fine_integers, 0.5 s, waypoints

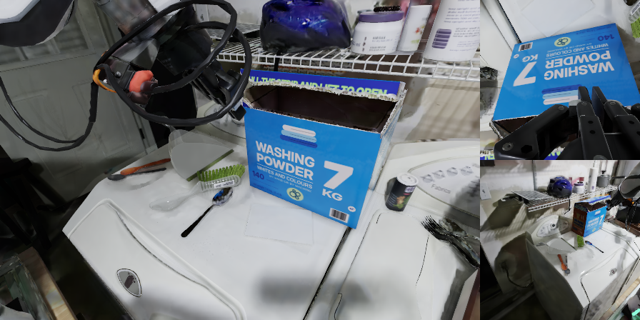R 474 -233 294, 51 -15 -85, 22 97 -5, 7. Camera 200 -482 451, 61 55 -57, 63 -77 -7
47351,-23294,29397,2685,25781,-1396,652

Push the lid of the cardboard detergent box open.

54760,-27581,29311,2858,24097,-2558,0
